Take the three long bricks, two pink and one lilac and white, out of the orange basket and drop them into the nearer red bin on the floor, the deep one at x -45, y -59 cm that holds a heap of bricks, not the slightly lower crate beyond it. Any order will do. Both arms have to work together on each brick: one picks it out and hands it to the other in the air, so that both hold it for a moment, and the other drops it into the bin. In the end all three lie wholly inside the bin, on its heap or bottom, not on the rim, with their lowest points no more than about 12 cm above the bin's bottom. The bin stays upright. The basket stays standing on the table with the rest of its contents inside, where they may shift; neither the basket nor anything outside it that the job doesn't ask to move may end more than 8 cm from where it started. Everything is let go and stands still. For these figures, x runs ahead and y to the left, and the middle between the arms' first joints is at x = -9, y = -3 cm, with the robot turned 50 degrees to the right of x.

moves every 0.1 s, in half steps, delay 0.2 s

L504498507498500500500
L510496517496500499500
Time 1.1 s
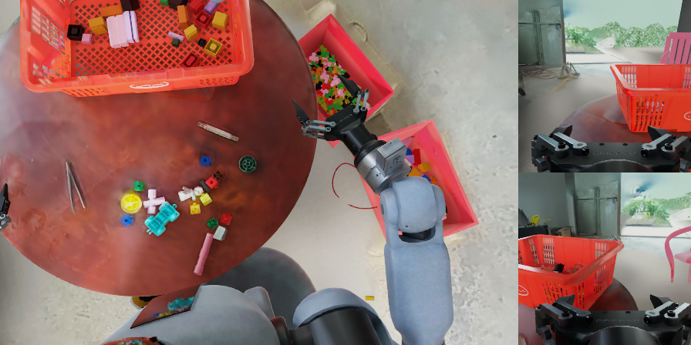C580 R527702333449528582586504552104e578713186 L369703286499528596600498502104e402713135

L525490539492500500493e434490525
L536486556487498501493e369444522
L555482577479500501485
L568486591473500500488
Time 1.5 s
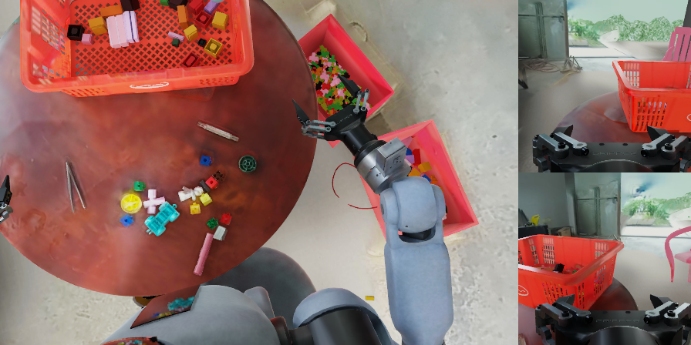C580 R527702333449528582586504552104e578713186 L370703291496533594600497505100e392710139

L570480600473500502483e300368667
L567478603472500504488e351398706
L555476604474498506484e408434723
L561474614470498503489e445444742
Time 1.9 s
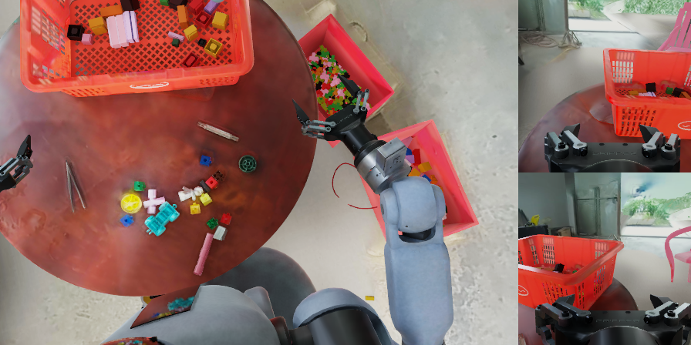C580 R527702333449528582586504552104e578713186 L383700309496549587600495508082e356690161

L566472627466496504484e461414762
L573472639464496506488e491412780
L575478648461496509484e520406779
L576482650461496509489e547398761
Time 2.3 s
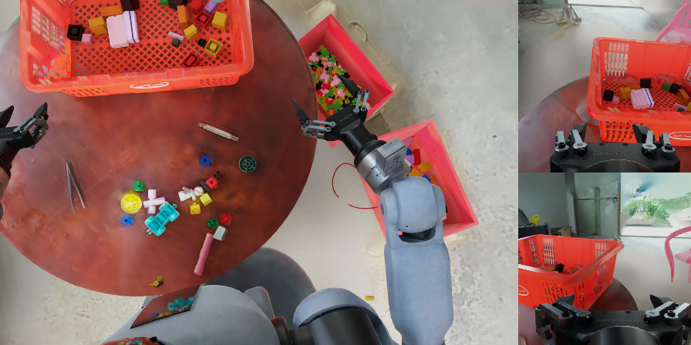C580 R527702333449528582586504552104e578713186 L392700324496562578599493510063e347682195

L565496637467496508487e567408708
L546516614474494504491
L534554589475492502490
L534570580479494501494
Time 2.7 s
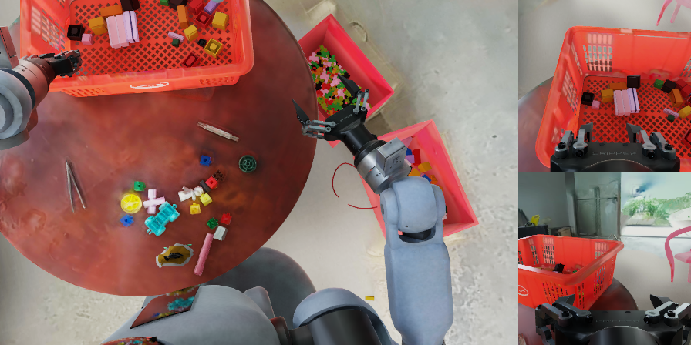C580 R527702333449528582586504552104e578713186 L408700350494579560599498513046e356668238

L526590564482494500495e558474566
L516602551483494502500e553486552
L509596537487496503500
L507584529489496502500
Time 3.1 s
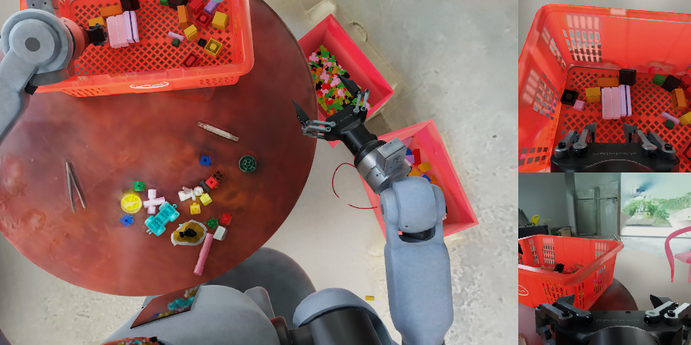C580 R527702333449528582586504552104e578713186 L416716365493587548599499517038e369663255

L505570522492496500500
L506560516494498501500e526488521
L502540509e515472514
L494518507498500501500
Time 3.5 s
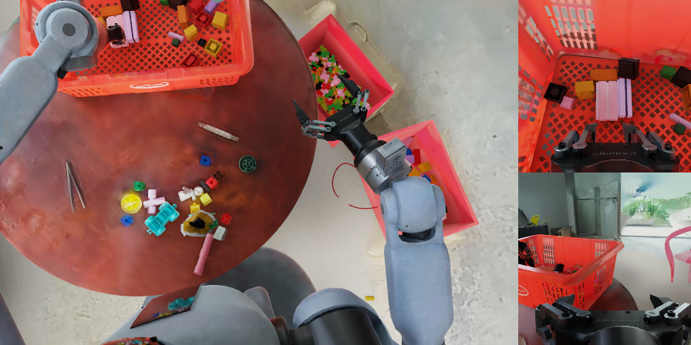C580 R527702333449528582586504552104e578713186 L419730371491590543598501518037e376665261

L497506505
Le503490503
Le503490503
hold
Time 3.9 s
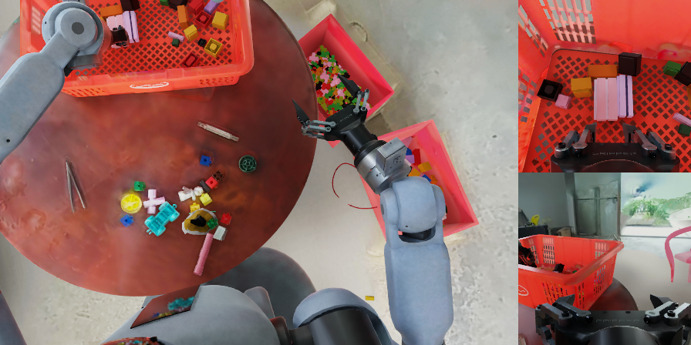C580 R527702333449528582586504552104e578713186 L419736372492591540598500519037e378661263

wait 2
L502504500
L501508502
Re532468495 L503516503500498502500e508482508
Re543458494 L504526501e512480509
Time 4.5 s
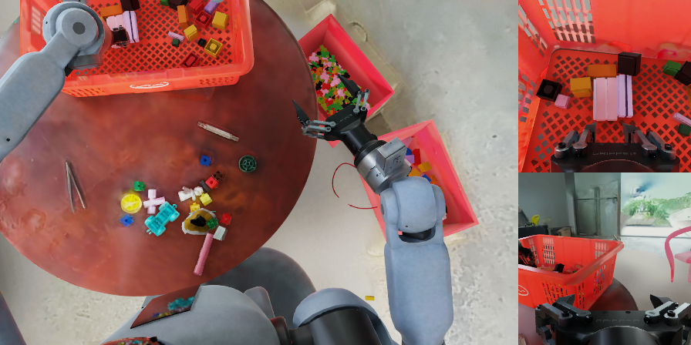C580 R527702333449528582586504552104e579712186 L419736373492591541598501518037e379660264

R499508498 L501524502
L499524504500498500500
Re538460497 L500526502
Re548448497 L498530500e509492506
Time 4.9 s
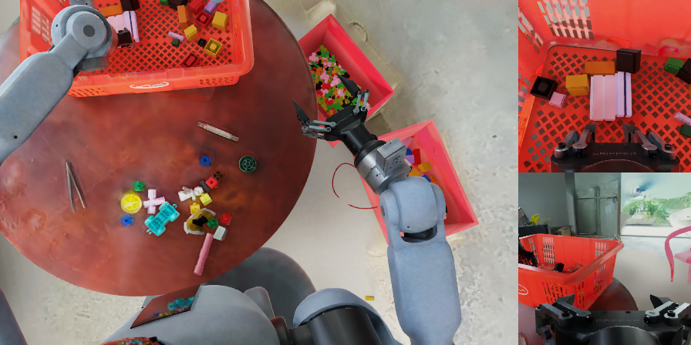C580 R527702333450528582586503552104e583708185 L420740373491591541598501520037e381658265

R500504498 L498526508e516484510
L492514517
Re533460500 L490504522
Re539452501 L490502524
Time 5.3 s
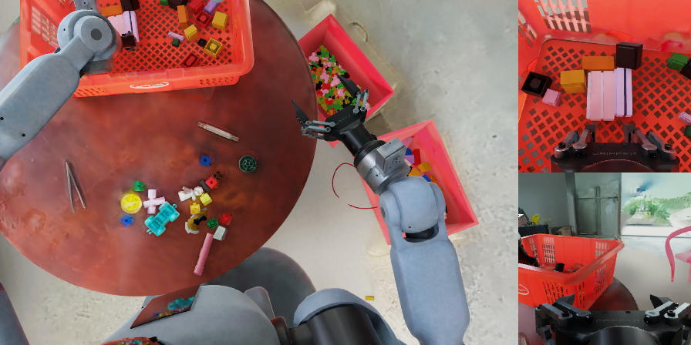C580 R527702332449528581585503552104e587703185 L421745375492591540598500520037e383658266

R500504498 L491502518
L493502511e514480510
R498494501505498497500e528464505 L495504503500498502463e511476507
R495490503508496494500e534458506 L493498502501500504463
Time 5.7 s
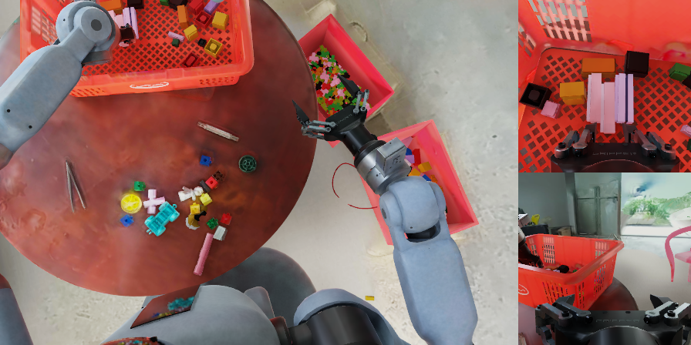C580 R527702332449528582585503552104e591699185 L420745379492591540598500520037e386657268

R487486501512492486489 L496500501500500502476
R483474502519488480489 L498500500500500500484
R470458503529482472478 L500492498500502500484
R466450504537478466483 L500484498500502500484e496474499
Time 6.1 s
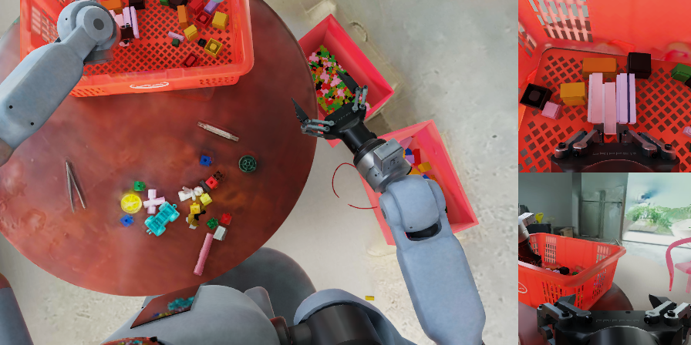C580 R526699333448526582583493555098e595694187 L419746379490591540598501521018e387654269

R460450503537476466476 L499462498500504498490e489462495
R462452503537476466484 L495446497502506499490
R460458505538476464481 L500424492505510497490
R457464506538476464488 L507410487505512495490
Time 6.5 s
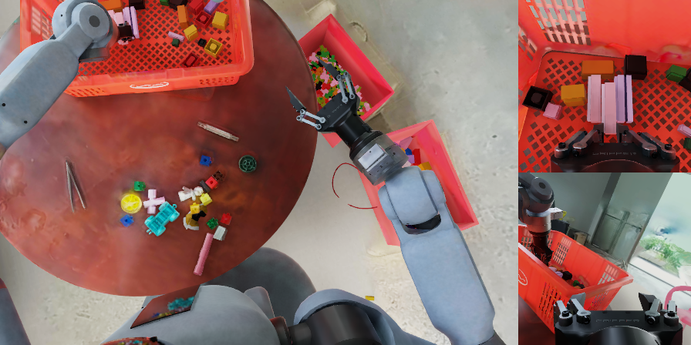C580 R520690334442519579570462560075e600690191 L420742379492591540598501519018e386651269

R449468506537476466486 L529390476506518493490
R447474508537476466491 L544380461508524492490
R443482507537476466492 L567388446511530488490
R440488508535476465495 L579402437511534488490
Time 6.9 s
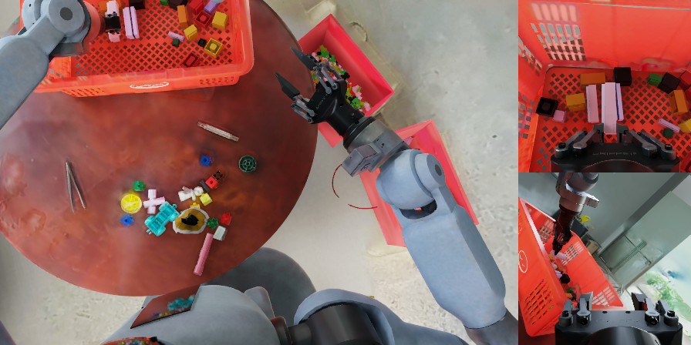C580 R510682335433514573542426552053e606684202 L422722374500590544600496508018e378640262

R435494507535474465500 L590420427509534488490e466438453
R433498506537474466500 L588426425511534490490
R433504504535474465500 L589438421511534490490
R431504504535474465500 L596442419511534490490
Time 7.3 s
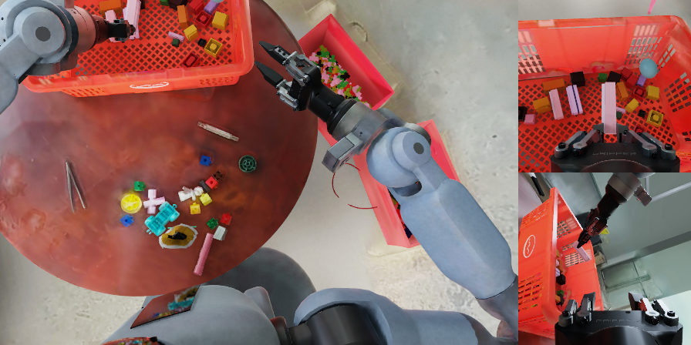C580 R498680337425514565511406532047e611676217 L439703362519585549598488484018e369629253

R435504505533476467500 L593444424509532490490e487466470
R438506501528478470500 L587448429509530490490e492462473
R449506500522482477500 L560458447508522494490
R459508498517484481500 L548470454505518495490
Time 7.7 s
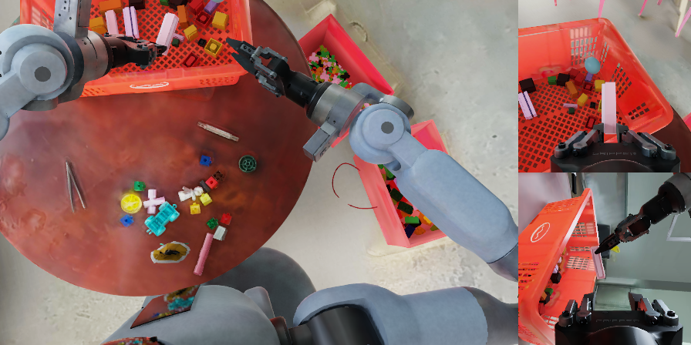C580 R486680339420517557482402505047e613663234 L458691346537580548590482461018e365625247

R472510497510488486500 L534478471505512495490
R479508495506492491500 L523486481503508497490e510460486
R485508492500494498500 L508494492e511458488
R490508489 L497498497
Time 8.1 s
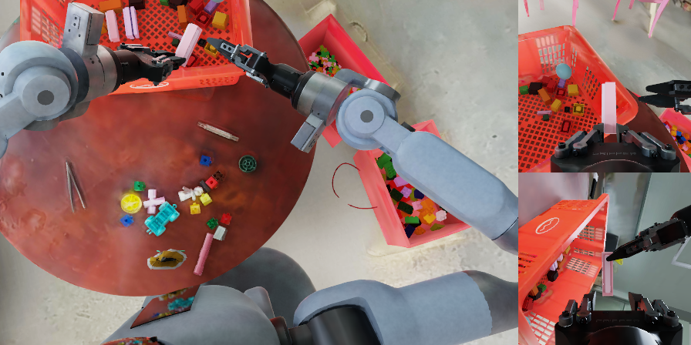C580 R480680340418521553470405490047e612653243 L468685338546576546584480450018e364622244

R494510490
R492510490
R492508492
R492508492
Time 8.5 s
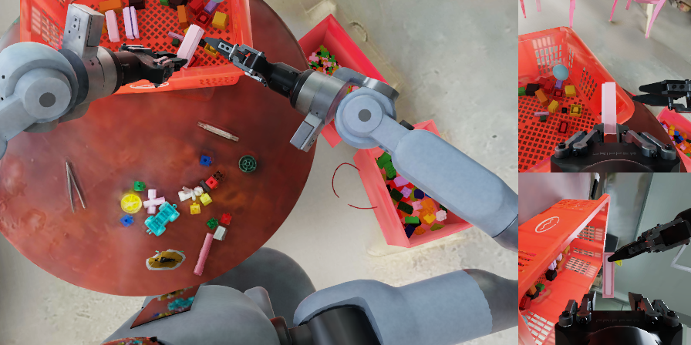C580 R479680340418521553469405489047e612652244 L468684338546576546584480449018e365617243

R496506493
R497504495
hold
hold
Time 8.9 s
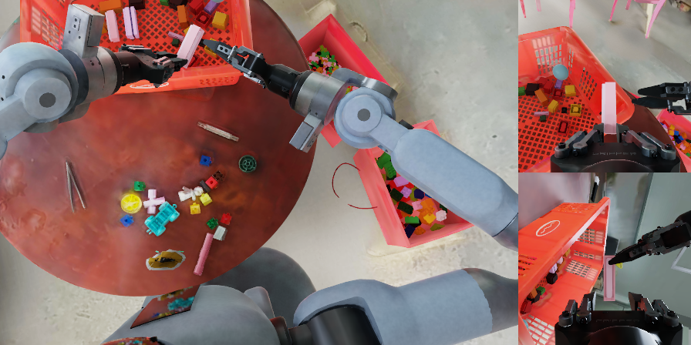C580 R479680340417521552470405490047e611651245 L468684338546576546584480449018e365617243

hold
R488504507
R478506513
R467514525500500498491
R457518533500500498491
R465516524500500498492
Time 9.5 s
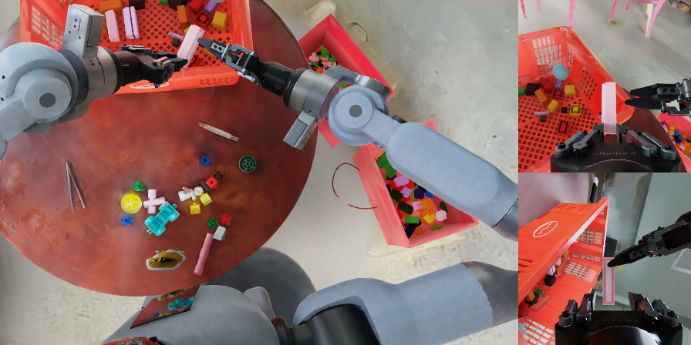C580 R476681341417521551470405490047e610647249 L468684338546576546584480449018e365617243

R480512516
R492502508500500500462
R499498504500500498463
R501496502500502500475
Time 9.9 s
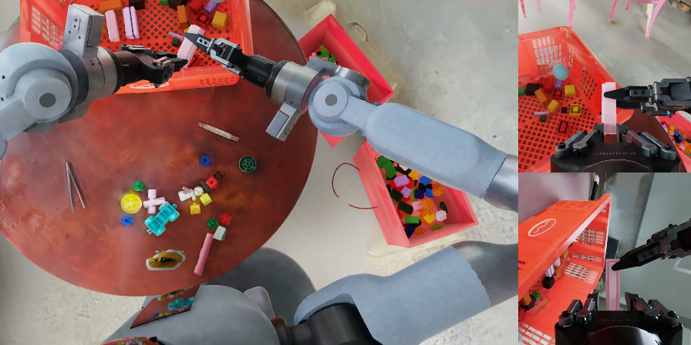C580 R469684345417521551470405490031e604635261 L468684338546576546584480449018e365617243

R501498502500502500483
R501498502500500500483
R501498502500500500482
hold
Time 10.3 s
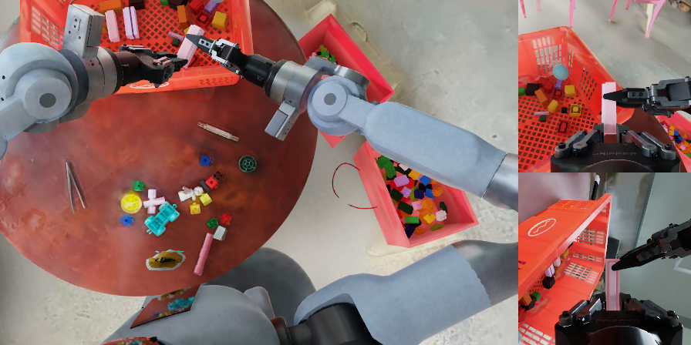C580 R469684345417522551469405490018e603635261 L468684338546576546584480450018e365617243

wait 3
L500500500500500500525
L500500500500500500525
L500500500500500500521
L500500500500500500507
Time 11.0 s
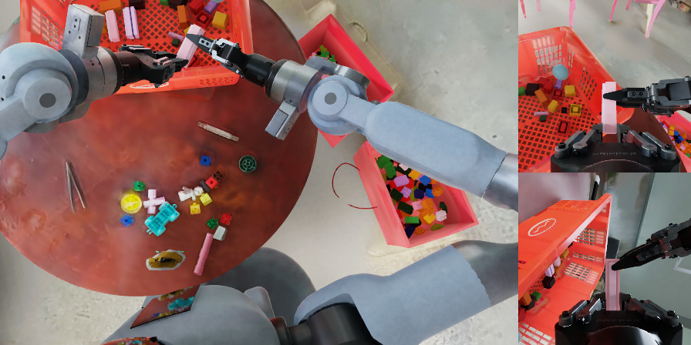C580 R469684346417522551469405491018e603635261 L468684338546576546584480449028e365617243

hold
hold
hold
hold
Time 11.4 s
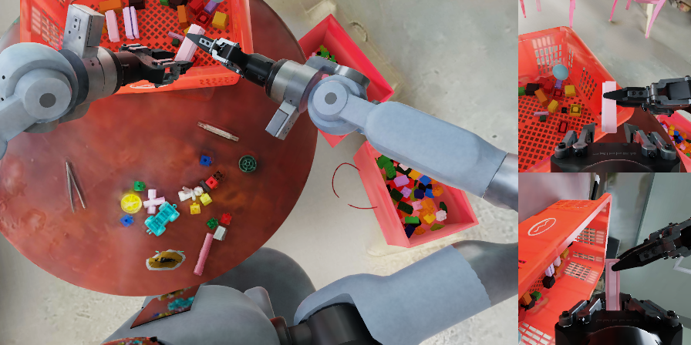C580 R469684346417522551469405491018e603635261 L468684338546576546584480449042e365617242

L495492497
L488482491
R511500497 L467482500499490504500e504458474
R522502493499502498490 L448490512497482505500e511448474
R551504486495508495490 L427530548495470513500
R568502473491508494490 L416564580492458517500
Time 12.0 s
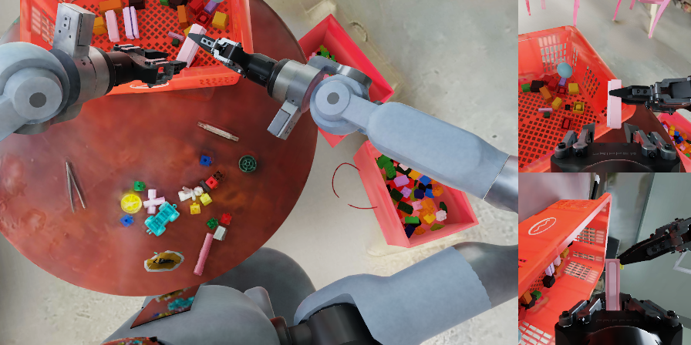C580 R471684346417522552469405491018e605638258 L464682337543577547586480453042e366613241

R597506466487510495490 L419584587487456518500
R621510462487514493490 L421588588488458516500
R628518465487518493490 L423594586490462514500
R625526467486518490490 L424600582493464513500
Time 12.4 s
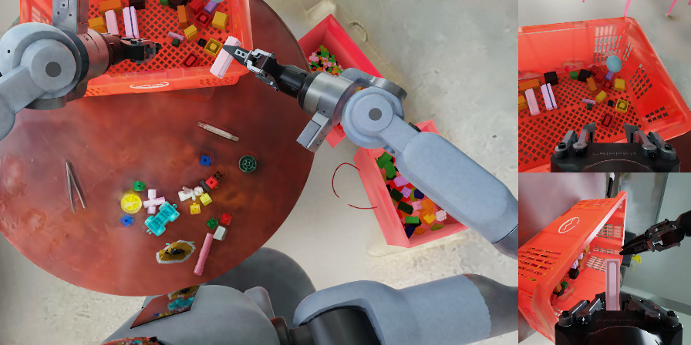C580 R485687341422531554463407500018e612656241 L450693349523583550596487477042e372610245

R623546470484516490490 L431610574493468511500e527590566
R622556474484516490490 L436616567491472510500e520612562
R623570479482518489490 L456610553493478504500
R620576482484518488490 L467596543497486503500
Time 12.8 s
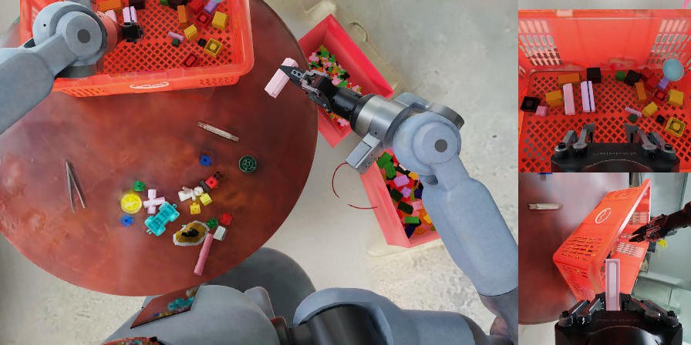C580 R515695333433544559457412517018e609681213 L433715368500588548600498505042e382622260

R615586483484518488490 L469576534499490504500e511574523
R613592484482518487490 L471564524498490501500e506572518
R609600485482518489490 L488544516497494497500
R606602489482518489490e500476473 L491526512500496500500
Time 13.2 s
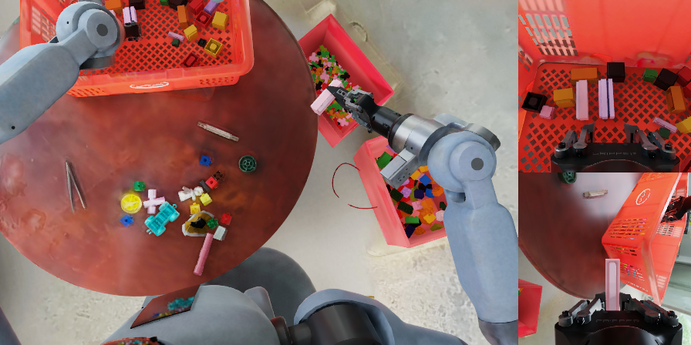C580 R536709330443555561453417530018e605685200 L426731375492588546599502513042e386636267

R599608489482516489490e508470483 L496510507
R597614489482516487490 L498504501
R594616488482516489490 L498502501e496514499
R589616489482516491490e513478514 Le496516499
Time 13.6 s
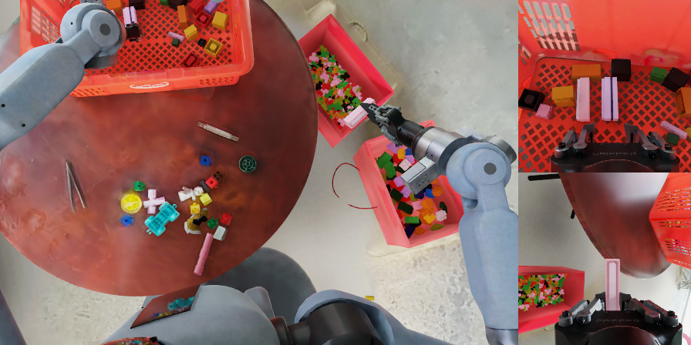C580 R560732328457568559451427548018e605681194 L425738378492589545599501517042e387643268

R589618491482516489490e517472525
R589622489482516487490 L496500501
R585624488482516489490 L496500501
R583622489484514490490
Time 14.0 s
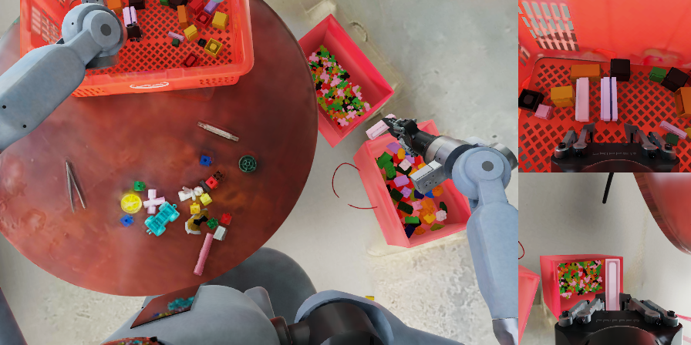C580 R578755326469578555452438562018e607678197 L425738378492589545599501516042e386644268

R580622491484514490490e513492555
R579626490484516490490e513496563
R575628487484514490490
R573630487484514490490
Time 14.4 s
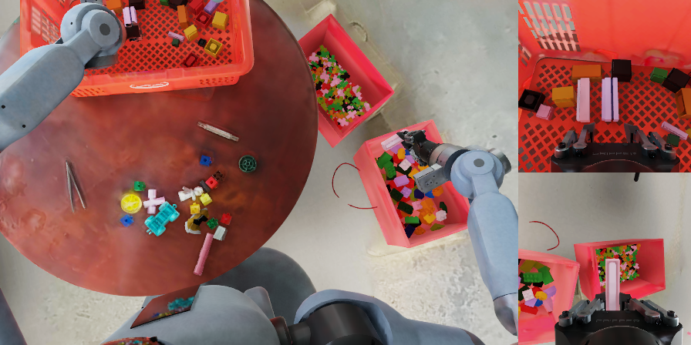C580 R593777325479585549455447572018e609677205 L425738378491589545599501517042e386644268

R568632490486514488490
R562632492486512488490
R552636490487512493490
R547636491487512493490
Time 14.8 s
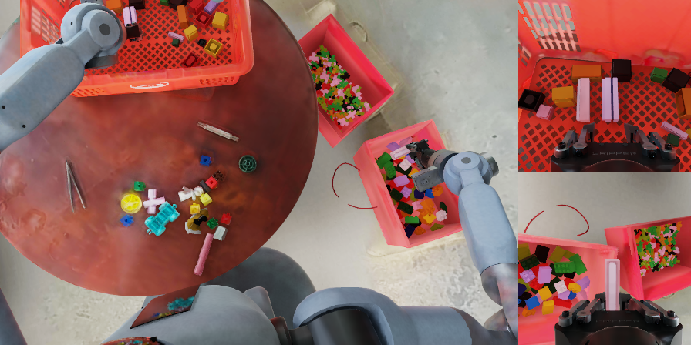C580 R608807323492591540459460582018e607686219 L425738378491589545599501517042e386644268

R537628491489512493490
R531620493491512494490
R525598492493508494490
R519580490495508497490
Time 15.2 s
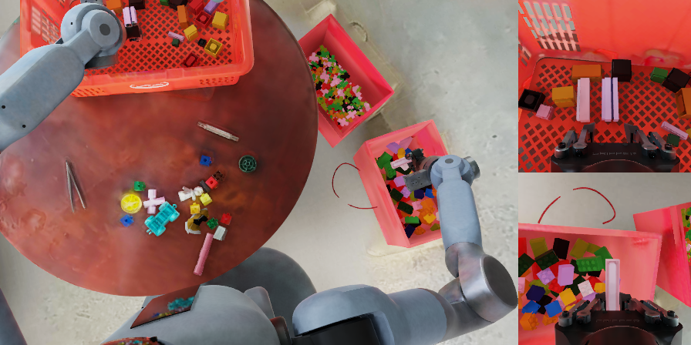C580 R616834321499594533464469588018e596704230 L425738378491589545599501517042e386644268

R516550494495506497490
R510532492
R506514499
R503506497
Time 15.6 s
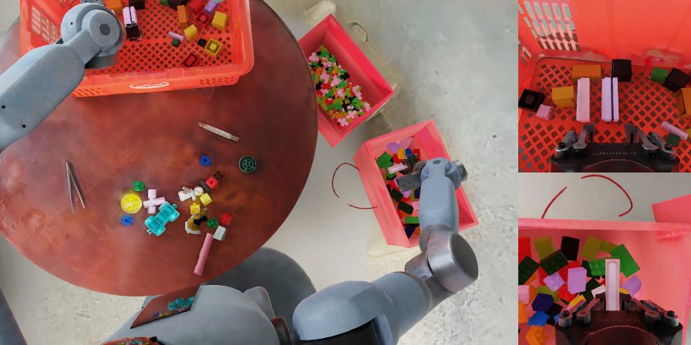C580 R619848320503595530467473590018e586713240 L425738378491589545599501517042e386644268

hold
hold
hold
R498502500500498500528 L500504500
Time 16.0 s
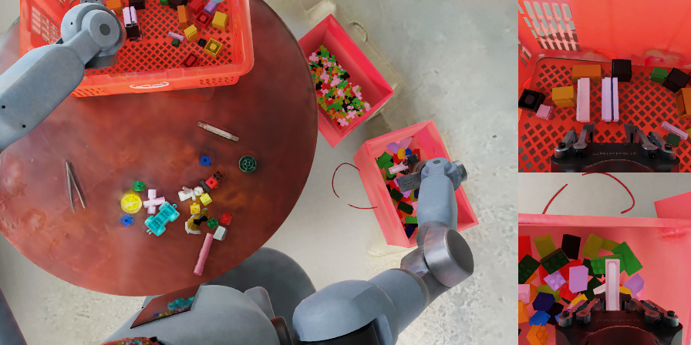C580 R620849320503595530467473591018e585713242 L425738378491589545599501517042e386644268

R498502500500500500528 L502508500
R498490500500500500524 L503518503
R496478501502498500508 L505524505
R494448507506496501500 L506528501
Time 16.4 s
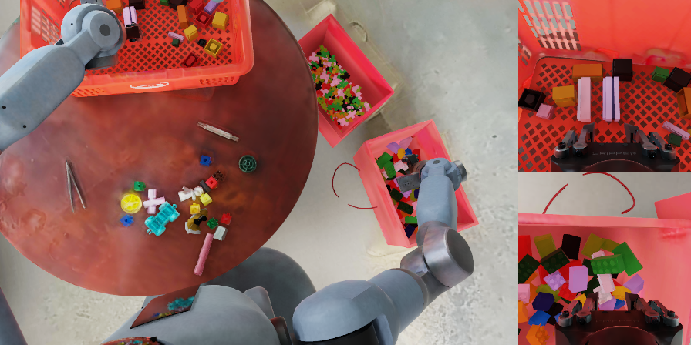C580 R620849320503595530467473590038e585713242 L424738378491589545599501517042e386645268

R488424507505494503500 L502528500
R476392513507490506500 L502524509
R467372517511488507500 L500518516
R459364515513486507500 L499510522
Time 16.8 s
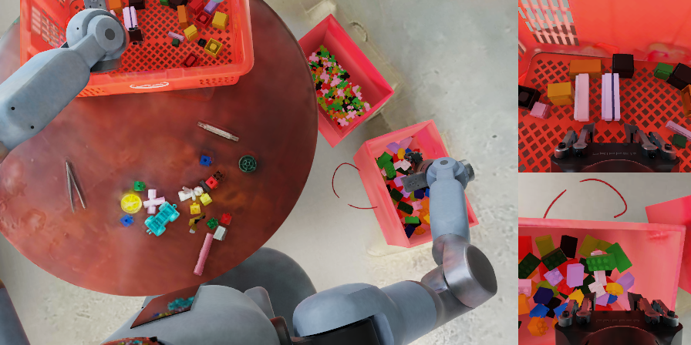C580 R618837320501595532466470589045e594706232 L425744379491589545599501517042e388648269

R450368510513486507500e562390457 L496504524
R442370509513486507500e553386468 L497502520
R435372507512484509500 L499500512
R429376503512484509500 L501502504498500501460
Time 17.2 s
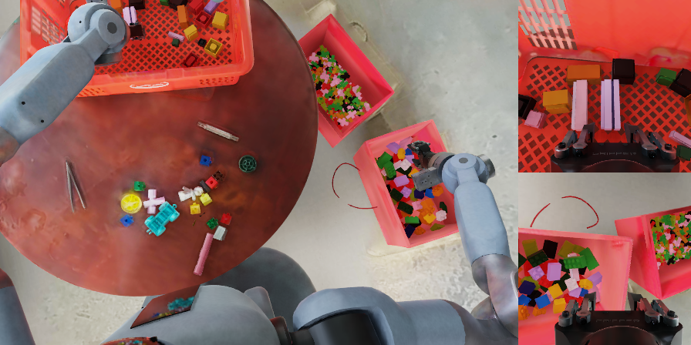C580 R611810323493591540461461583045e607687221 L424745383491589545599501517042e391650271

R431378506513484507500 L504502501498500500460
R424380506514484510500 L504502501500500500471
R422380506514486512500 L502502500500500500476
R422382506514486510500 L502494499500502500476
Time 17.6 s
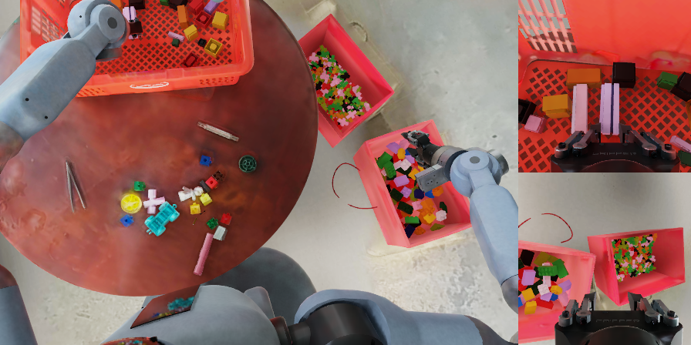C580 R600787324485587546456452576045e612672214 L424745384491589545599501517025e393650272

R420378509516486510500 L503486497500502500476
R416382506516484510500 L503464497502504499490
R414384508516484510500 L501444496503506497490
R412386507516484510500e496486474 L506418493503510495490
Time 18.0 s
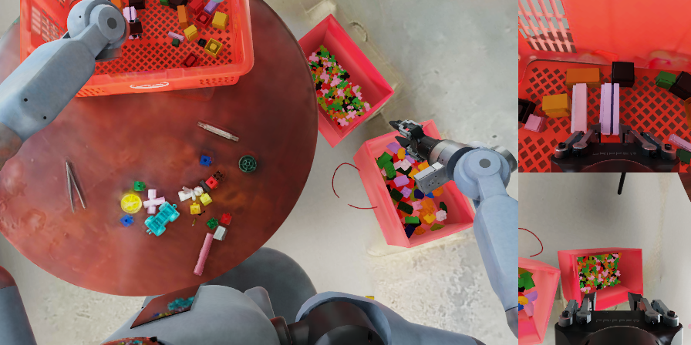C580 R582760325472580553453440565045e610670201 L424744384492589545599501516025e392649271

R412386507516484510500e498484481 L511402490505512495490
R410390505516484510500 L527384476508518494490
R410392505516484510500 L541378459509524490490
R406394506516484510500 L562386441509528488490
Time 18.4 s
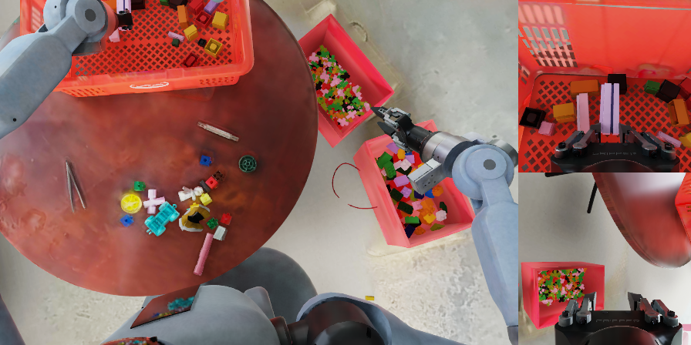C580 R565737327460571558451430552045e609668196 L425728381497588547600498509025e385640267

R404394507518484511500 L570398431511530490490
R399398508518484511500 L585414420511534490490
R396400512518482511500e509492529 L589422415511534488490
R392404513520482511500e513490540 L590432409511534488490
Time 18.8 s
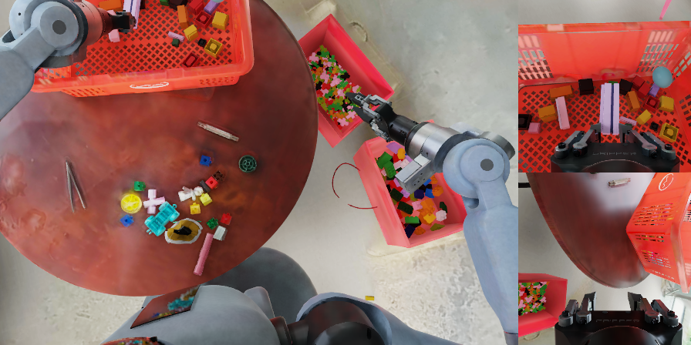C580 R546716328448560560452421538045e609669196 L436707369514584552599490490025e373630257

R392410513520482511500 L590436409511534488490e470462454
R386418511518482513500 L587442414509530488490e479460460
R381422514519482513500 L573446421510528492490
R374436517519480513500 L559458436508522494490
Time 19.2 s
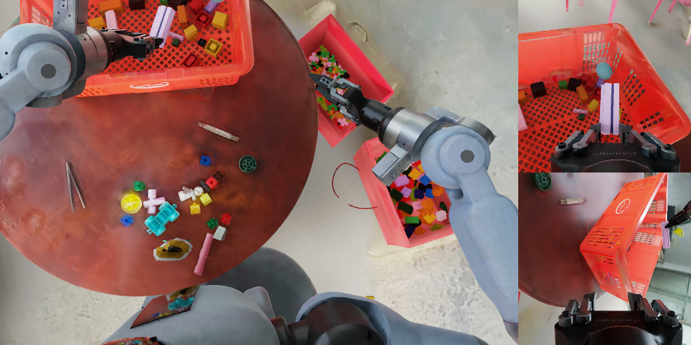C580 R527699330438549561455414524045e611668203 L453695354532579552593483468025e366625248

R372446518520480511500 L552462449506518493490
R378464518516480510500 L535474467505512495490e502466482
R385478517516482510500 L519482480505508497490e508458483
R411492519513488507500 L504492491
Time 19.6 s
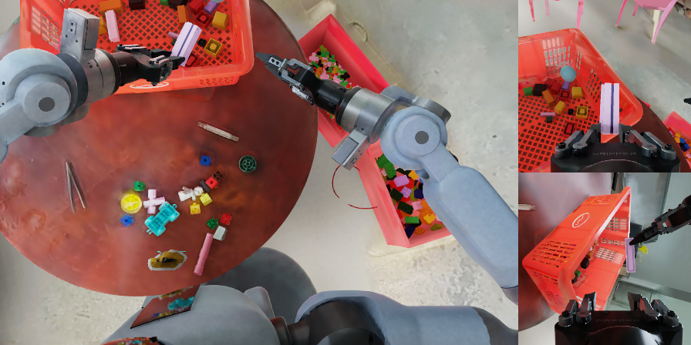C580 R498683335424532557463407503045e614662223 L466686340546574550585480452025e363621243

R428500515509490506500 L503498497
R456504512505494503500 Le514470495
R473506508502496500500 Le518462494
R490502506
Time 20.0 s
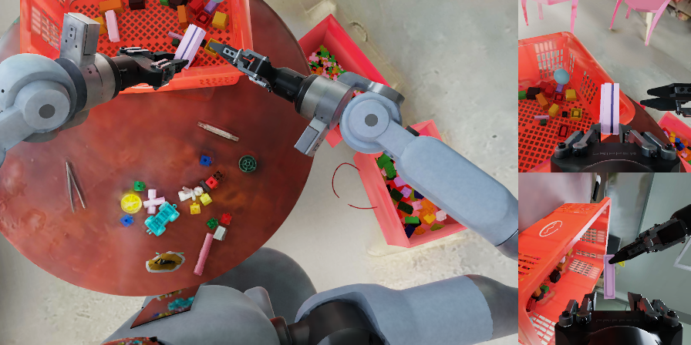C580 R480680338418522552469405491045e612653241 L468684338547573550584480450025e364616241

R498502501
hold
hold
hold
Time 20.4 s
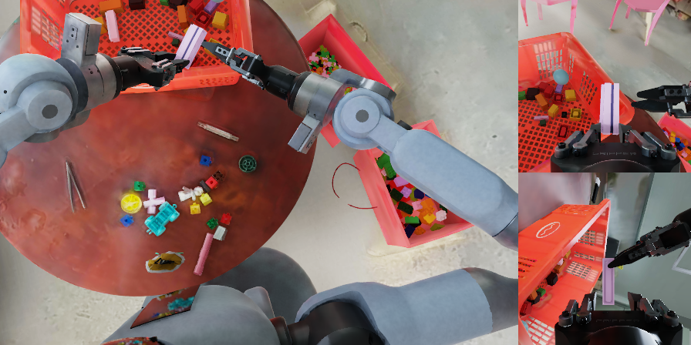C580 R478681339417522551469405490045e611651245 L468684338547573550584480450025e365613240

hold
hold
hold
hold
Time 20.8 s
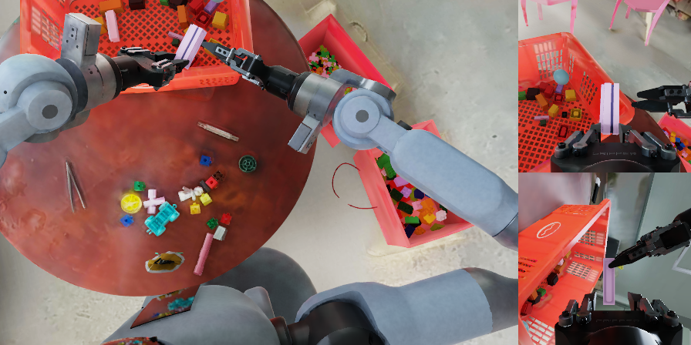C580 R478681339417522551469405490045e611650245 L468684338547573550584480449025e366612240

hold
R492504508
R482506516
R464512528500500500493
R456516537500500500493
R467516527500498500492
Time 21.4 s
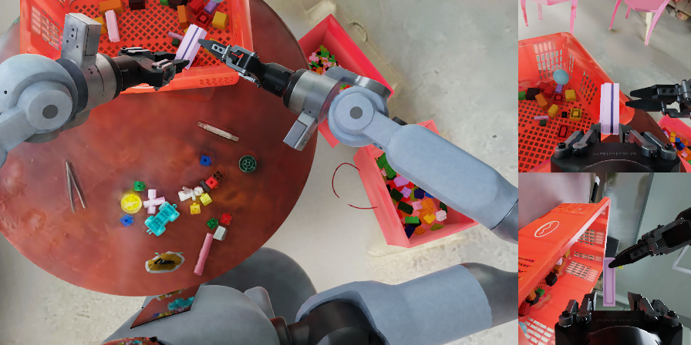C580 R476681340417521551469405490045e611649248 L468684338547573550584480449025e366612240

R481512518
R493506511500500498462
R497502503500500498463
R500500502500500500475
